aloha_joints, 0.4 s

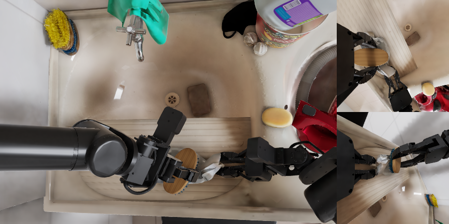R joints 4 -38 31 -122 -13 38 53, 234 7 -17, -10 84 -53, 94 -9 -32, 13. L joints -121 35 -150 -132 150 16 25, 230 95 37, -13 -26 -96, -39 -88 29, 67. Camera 299 -1 850, 10 17 -98, 2 -99 -16
[-2.121, 0.605, -2.611, -2.304, 2.625, 0.279, 0.441, 0.64, 0.072, -0.662, 0.537, -2.128, -0.221, 0.658, 0.933, 0.12]

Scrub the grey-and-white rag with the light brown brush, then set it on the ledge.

[-2.138, 0.614, -2.673, -2.289, 2.587, 0.316, 0.455, 0.25, 0.072, -0.662, 0.538, -2.128, -0.222, 0.657, 0.933, 0.04]
